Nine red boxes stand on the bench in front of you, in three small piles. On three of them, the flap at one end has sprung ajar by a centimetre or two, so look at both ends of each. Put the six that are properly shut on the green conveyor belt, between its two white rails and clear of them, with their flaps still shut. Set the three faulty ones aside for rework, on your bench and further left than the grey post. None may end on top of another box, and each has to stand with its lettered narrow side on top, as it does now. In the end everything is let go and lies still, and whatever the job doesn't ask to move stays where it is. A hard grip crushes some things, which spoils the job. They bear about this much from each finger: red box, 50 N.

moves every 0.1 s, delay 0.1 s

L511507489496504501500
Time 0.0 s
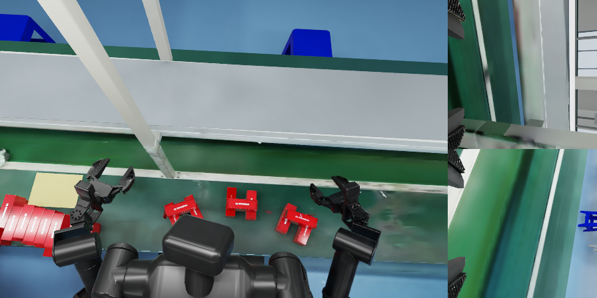C569 R601780327473556578594500533082e584759204 L410747336531527591595500468082e407769212

L522513478492508503500
L531518469486515506495
L534521465481520509495e443473503
L529517469481521512492e431467520
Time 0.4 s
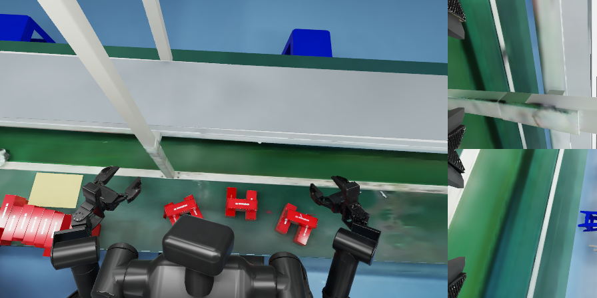C569 R601780327473556578594500533082e584759204 L420753326543542580588499453081e399764211

L523515472482521514494
L521512476483521515493
L522512477484522515495
L523513474484523517493
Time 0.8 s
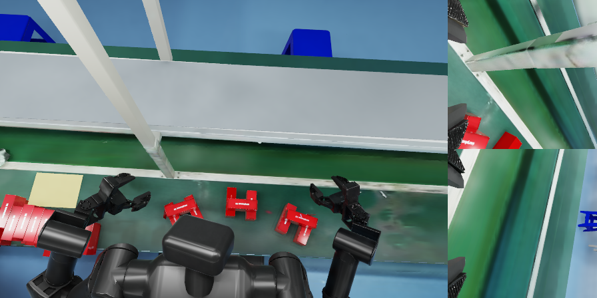C569 R601780327473556578594500533082e584759204 L430760314552569551570500429074e373747225

L524515472485522518495e453414550
L528517467487522519493
L532521462488521519495
L527521464491516515500
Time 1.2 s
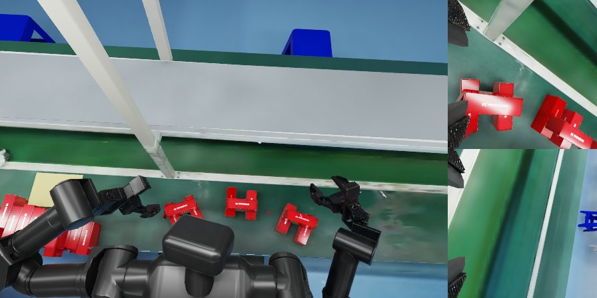C569 R601780327473556578594500533082e584759204 L441765302543588523545502411067e357712246

L520520469493511512500
L511511481496505506500
L502505492498502502500
L500502498
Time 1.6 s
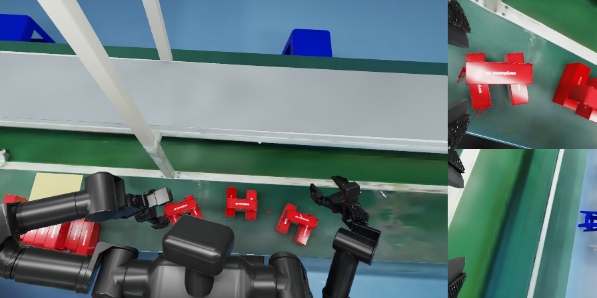C569 R601780327473556578594500533082e584759204 L448771293533594512533500405065e361682260

hold
hold
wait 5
L510510505
L520520509501500499500
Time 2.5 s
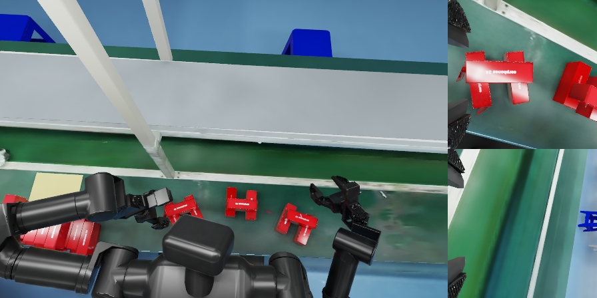C569 R601780327473556578594500533082e584759204 L449772293533594512532500405065e362682261

L523534509501500497500
L524543507501500495500
L516541502500500496500
L508536498499500497500
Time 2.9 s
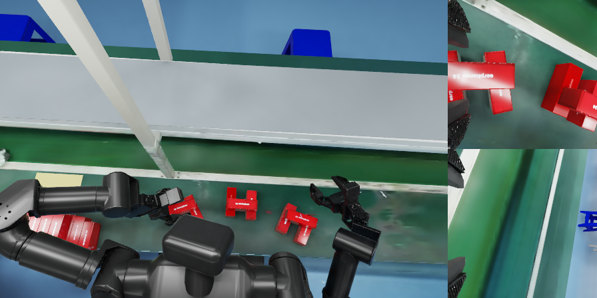C569 R601780327473556578594500533082e584759204 L459787297539591514532501405065e368681274

L503526499
L501519499
L501509500500500500461
L500502500500500500461
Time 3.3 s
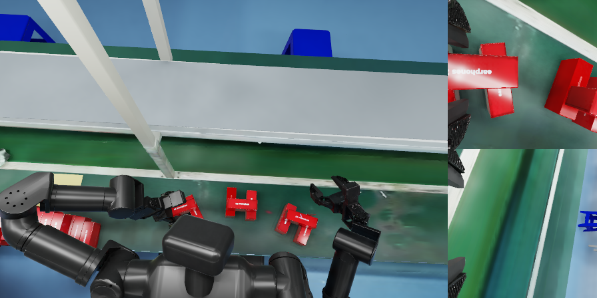C569 R601780327473556578594500533082e584759204 L460794297540591514532500405062e369686278

L500498502500500500468
L500497502500500500485
L500492502500500500487
L501487502500500500487
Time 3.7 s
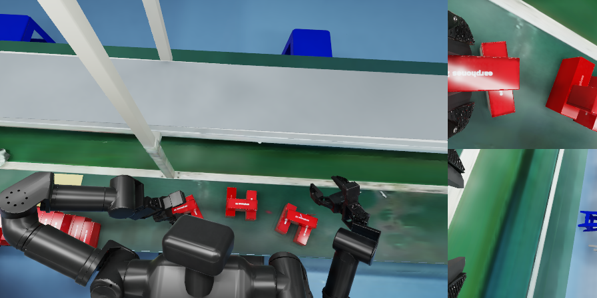C569 R601780327473556578594500533082e584759204 L460794296540591513532499405040e369685278

L502482502501500500487
L501480503
L501486503
L501494503
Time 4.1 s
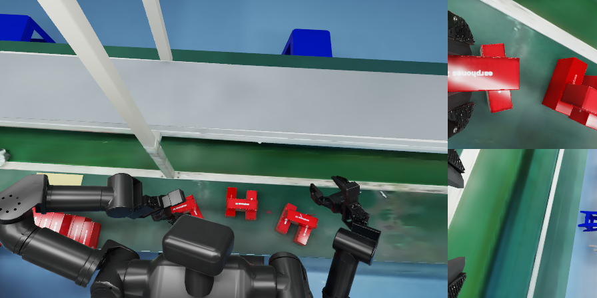C569 R601780327473556578594500533082e584759204 L460788296540591513532500405040e368683276

L501498501
hold
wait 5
L484502505500497500490
L468503510500495500490
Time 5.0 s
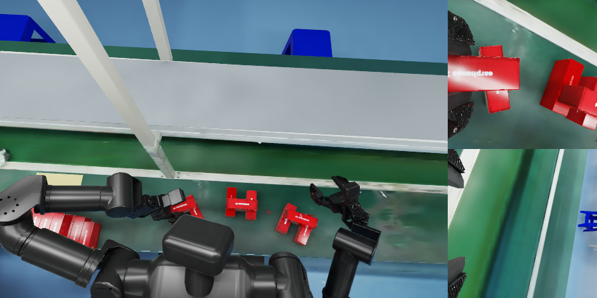C569 R601780327473556578594500533082e584759204 L459787297540591514532500405040e367685273

L452505515500490499490
L443506519501487499490
L441507520501484499490
L443506522501482499490
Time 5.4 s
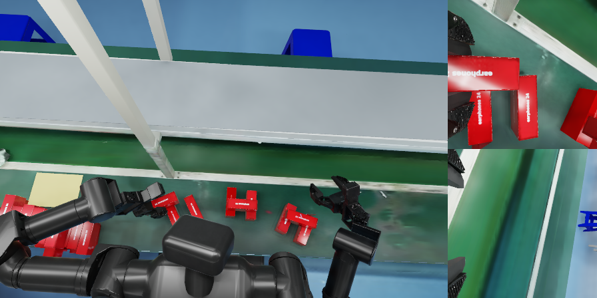C569 R601780327473556578594500533082e584759204 L435791304536591519547500411040e357709247

L441508521501478499490
L438512518501475500490
L438515514500473500490
L438515513499471499490e509514476
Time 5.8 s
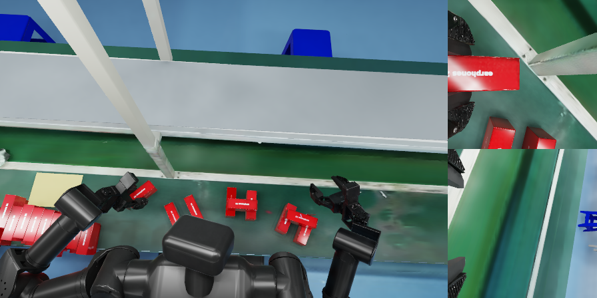C569 R601780327473556578594500533082e584759204 L412794313528591532573501432040e360728228

L436515511500470499490e509512482
L437516509500470500490
L439516501499475500490
L443515496500480499490e505500483
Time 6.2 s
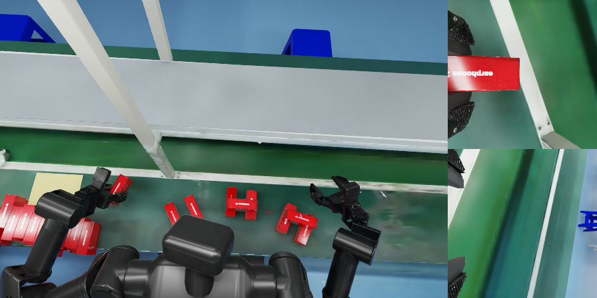C569 R601780327473556578594500533082e584759204 L389800317515591540593501463040e364733221

L453516493500488500490e500488482
L465519488499494500490
L482518492
L493518496
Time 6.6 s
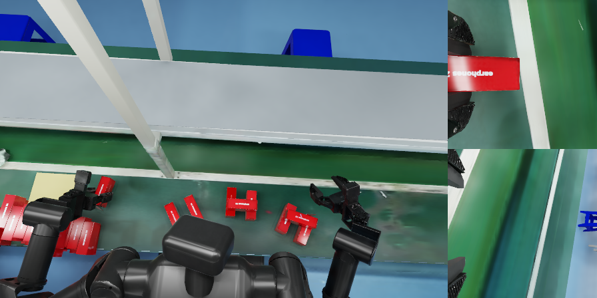C569 R601780327473556578594500533082e584759204 L372806316509590542597501477040e364731216

L500512498499500499525
L500506498499501499525
L499502499500501500521
L499502498499500500510
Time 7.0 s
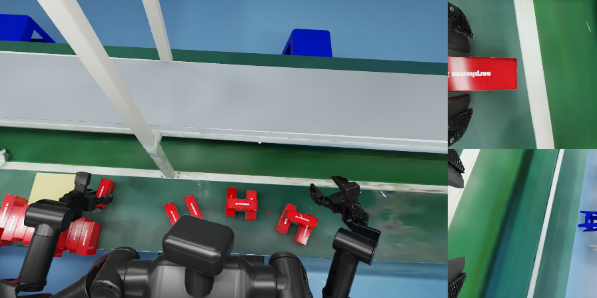C569 R601780327473556578594500533082e584759204 L371809316510590542597500477058e364731215

L500502498
hold
hold
hold
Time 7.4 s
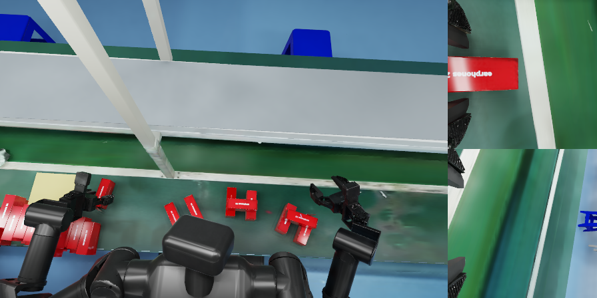C569 R601780327473556578594500533082e584759204 L371810316510591541597500477064e365731215

hold
L499485493
L498470487
L504465487501499501500
L509468486500498501500
L520477490498497500500e501505504
